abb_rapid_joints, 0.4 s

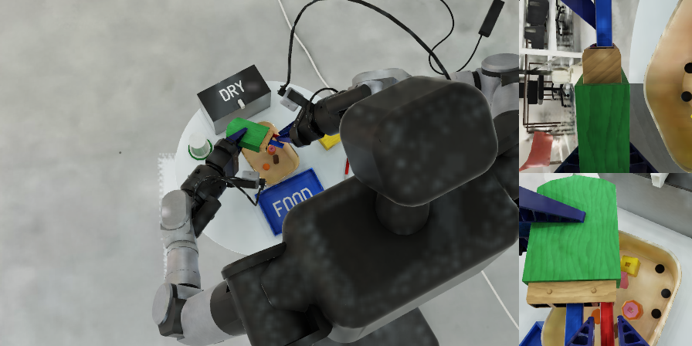R joints -39 -49 62 -109 -42 37 -54, 349 -13 134, 35 60 -72, 59 -74 -33, 18. L joints -14 32 -30 -71 -48 -38 104, 396 61 123, 44 -85 -30, -30 17 -94, 24. Camera -32 246 1377, 25 -13 -96, -47 -89 0
T_ROB_R: MoveAbsJ [-38.8,-48.6,62.0,-108.8,-42.4,37.2,-53.6], vmax, fine, tool0;
T_ROB_R: g_MoveTo 18.2;
T_ROB_L: MoveAbsJ [-14.3,32.3,-29.5,-71.4,-48.2,-38.0,103.9], vmax, fine, tool0;
T_ROB_L: g_MoveTo 24.0;

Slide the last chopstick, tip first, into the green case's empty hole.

T_ROB_R: MoveAbsJ [-37.6,-49.8,61.3,-110.9,-40.4,37.5,-52.2], vmax, fine, tool0;
T_ROB_R: g_MoveTo 18.1;
T_ROB_L: g_MoveTo 0.4;
